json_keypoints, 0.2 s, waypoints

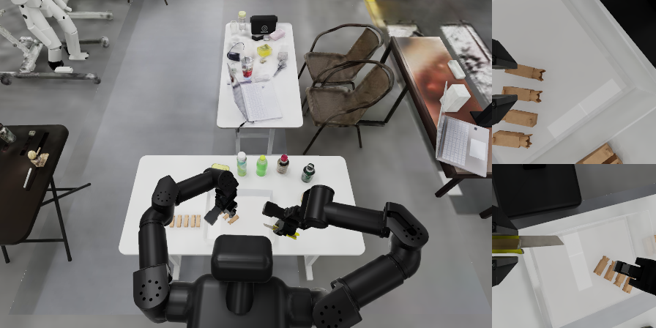R 321 -138 248, 12 32 -94, 97 -25 3, 23. L 443 85 98, 0 -1 -100, 57 82 0, 29. Camera -91 -18 1378, 54 2 -84, 4 -100 0
{"right": {"points": [307.1, -176.4, 360.7, 300.4, -132.2, 247.3, 341.9, -143.1, 248.7]}, "left": {"points": [442.3, 85.6, 217.9, 457.0, 105.2, 97.9, 428.8, 64.5, 98.0]}}

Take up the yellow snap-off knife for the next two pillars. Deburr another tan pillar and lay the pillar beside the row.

{"right": {"points": [307.1, -176.3, 360.7, 311.4, -135.0, 247.7, 330.8, -140.1, 248.3]}, "left": {"points": [443.0, 72.0, 204.8, 459.1, 90.9, 84.9, 427.1, 53.2, 84.8]}}
